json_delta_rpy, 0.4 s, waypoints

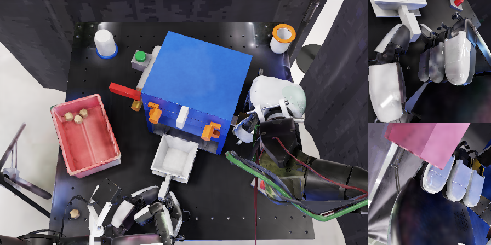R 445 -134 54, 24 56 -79, -92 39 0, 23, tips 33 93 70, 33 45 76, 25 75 6, 39 75 -6, 52 74 -22. L 304 23 34, 81 -34 -48, -33 -94 10, 11, tips 24 -85 65, 22 -47 69, 23 -72 9, 39 -70 -3, 56 -67 -12. Camera 149 -8 721, 40 -1 -92, 0 -100 1

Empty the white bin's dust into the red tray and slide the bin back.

{"right": {"position": {"x": -0.1, "y": -0.1, "z": 0.0}, "rotation": {"roll": -0.1, "pitch": 0.1, "yaw": -0.1}, "grip": 0.00, "thumb": {"thumb_x": 0.0, "thumb_y": 0.0, "thumb_z": -0.1}, "index": {"index_x": 0.0, "index_y": -0.1, "index_z": 0.0}}, "left": {"position": {"x": -0.9, "y": -2.1, "z": -5.4}, "rotation": {"roll": -0.3, "pitch": -0.7, "yaw": -0.7}, "grip": 0.00, "thumb": {"thumb_x": 0.1, "thumb_y": -0.2, "thumb_z": -0.1}, "index": {"index_x": 0.0, "index_y": -0.1, "index_z": 0.0}}}
